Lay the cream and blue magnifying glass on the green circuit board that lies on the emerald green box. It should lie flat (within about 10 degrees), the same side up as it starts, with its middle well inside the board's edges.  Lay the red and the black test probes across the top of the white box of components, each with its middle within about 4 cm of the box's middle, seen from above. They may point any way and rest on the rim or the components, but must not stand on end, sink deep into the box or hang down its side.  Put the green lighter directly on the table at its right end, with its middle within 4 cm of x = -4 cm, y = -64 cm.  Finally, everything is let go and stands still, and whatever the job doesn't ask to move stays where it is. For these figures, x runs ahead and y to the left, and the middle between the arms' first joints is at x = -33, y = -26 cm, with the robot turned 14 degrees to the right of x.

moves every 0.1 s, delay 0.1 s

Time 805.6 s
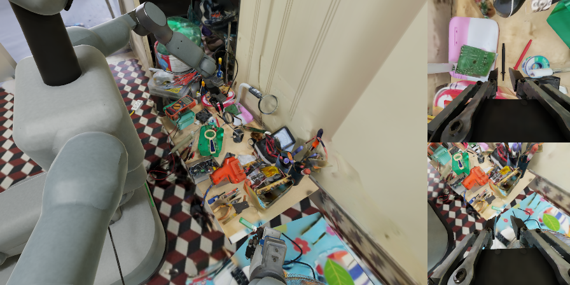C552 R543680292515580558597500474032e464573211 L517730482528595488424515436023e438593469

hold
hold
L501508500
L501515500500501500500
L499515501
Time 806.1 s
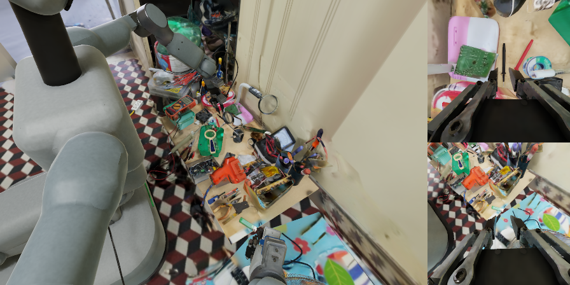C552 R543680292515580558597500474032e464573211 L518732482528595488424515436023e438595468

L500512503
L501510502
L501510501
L501508501
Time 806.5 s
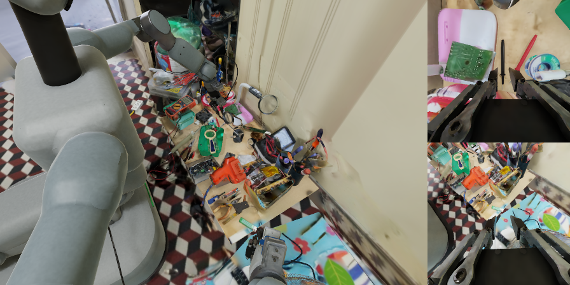C552 R543680292515580558597500474032e464573211 L518737482528595488424515437023e440599467

L501506502
L501505502
L501505501
L500506500
